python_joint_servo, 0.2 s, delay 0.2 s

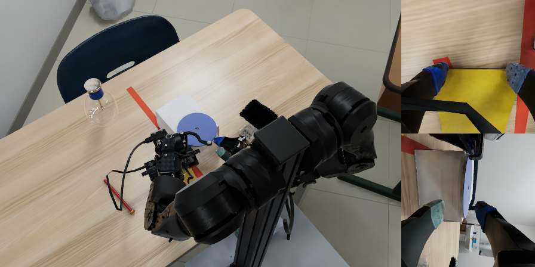R joints -7 26 -52 68 -73 -40 -24, 252 -71 83, 93 35 -15, 14 5 99, 35. L joints -27 -10 48 62 -34 24 63, 288 61 15, 16 -4 -99, -18 -98 1, 67. Camera -210 326 1150, 42 -31 -86, -59 -81 0
right.servo_j([-0.128, 0.454, -0.904, 1.180, -1.280, -0.695, -0.415])
right.gripper.move(0.035)
left.servo_j([-0.464, -0.170, 0.845, 1.090, -0.589, 0.427, 1.097])
left.gripper.move(0.067)

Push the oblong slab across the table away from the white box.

left.servo_j([-0.319, -0.317, 0.878, 1.326, -0.570, 0.423, 1.121])
left.gripper.move(0.066)
